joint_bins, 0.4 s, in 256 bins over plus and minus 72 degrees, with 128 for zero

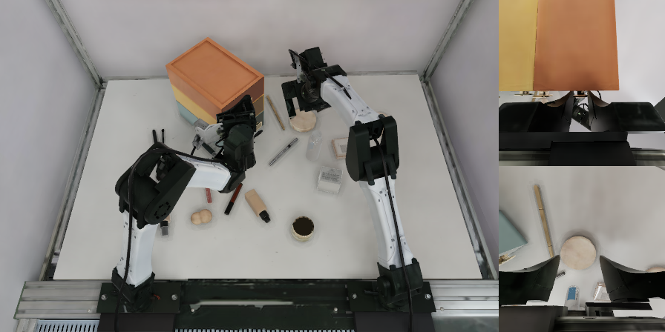R joints 17 148 134 -47 0 0, 561 -139 49, 48 14 -87, 28 -96 0, 85. L joints -40 119 61 57 -51 -89, 480 42 186, 98 18 -1, 1 -1 100, 28. Camera -173 7 949, 51 3 -86, 0 -100 -3

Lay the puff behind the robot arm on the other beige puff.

128 133 137 123 128 128 255 118 126 126 127 114 128 39
